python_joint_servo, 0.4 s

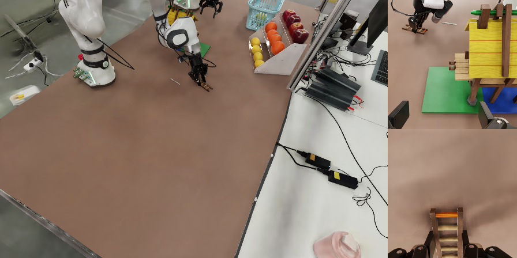R joints -106 -35 139 -136 -14 179 -106, 504 -264 15, 44 -12 -89, 29 96 1, 35. L joints 10 -12 -53 -155 -102 140 132, 313 153 176, 6 -76 -65, -100 -7 0, 89. Camera 861 -1141 862, -23 53 -82, 88 47 6
right.servo_j([-1.841, -0.606, 2.426, -2.376, -0.244, 3.120, -1.851])
right.gripper.move(0.035)
left.servo_j([0.183, -0.205, -0.924, -2.698, -1.785, 2.442, 2.305])
left.gripper.move(0.089)

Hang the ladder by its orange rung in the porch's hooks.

right.servo_j([-1.820, -0.461, 2.428, -2.356, -0.264, 2.937, -1.905])
right.gripper.move(0.024)
